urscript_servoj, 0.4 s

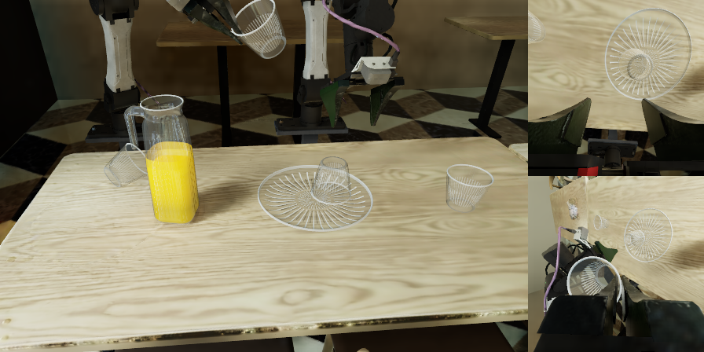R joints 34 108 127 -60 -17 48, 346 55 347, 43 65 -63, 7 -72 -69, 6. L joints 7 79 66 -48 2 -2, 309 298 162, 49 2 -87, 12 -99 4, 86. Camera 1065 38 500, -85 7 -53, 9 100 0
servoj([0.5974, 1.8801, 2.2142, -1.0538, -0.3016, 0.8437]) # right
rq_move(238) # right
servoj([0.1142, 1.3795, 1.1597, -0.8382, 0.0305, -0.0268]) # left
rq_move(2) # left

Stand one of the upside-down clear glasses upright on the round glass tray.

servoj([0.7475, 2.2216, 2.3355, -0.8478, 0.1575, 0.4870]) # right
rq_move(255) # right
servoj([0.1216, 1.3902, 1.1744, -0.9108, 0.0066, 0.0008]) # left
rq_move(0) # left
